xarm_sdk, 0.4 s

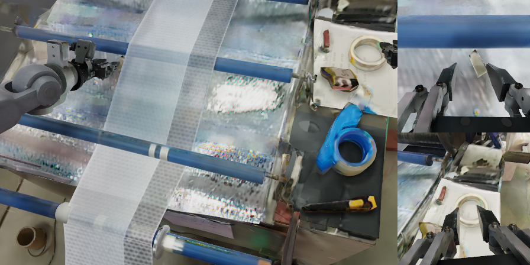R 768 -408 135, 75 24 -61, 31 -95 0, 28. L 721 306 33, 73 -8 -68, -11 -99 0, 43. Camera 196 -168 822, 39 20 -90, 19 -97 -13
right.set_servo_cartesian([768.4, -407.9, 134.6, -179.9, -52.3, 17.8])
right.set_gripper_position(271)
left.set_servo_cartesian([721.2, 305.5, 32.7, -179.9, -47.0, -6.5])
left.set_gripper_position(417)

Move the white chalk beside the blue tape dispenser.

right.set_servo_cartesian([768.4, -407.9, 134.4, -179.9, -52.3, 17.8])
right.set_gripper_position(273)
left.set_servo_cartesian([728.3, 304.5, 28.6, -180.2, -47.2, -6.2])
left.set_gripper_position(427)
